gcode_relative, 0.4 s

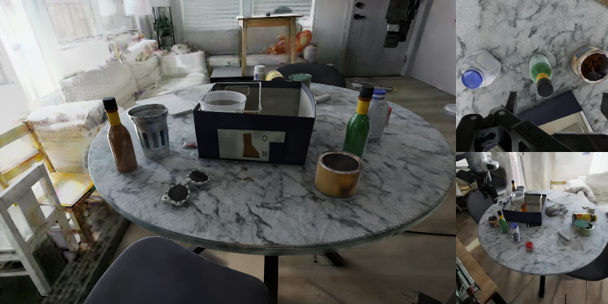R 385 -18 261, 1 1 -100, -2 100 1, 89. Camera 291 577 340, 57 -65 -50, -77 -64 -4

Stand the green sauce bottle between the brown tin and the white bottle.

G91 G1 X0.0 Y0.6 Z-0.3 A0.0 B0.0 C0.0 S88.6
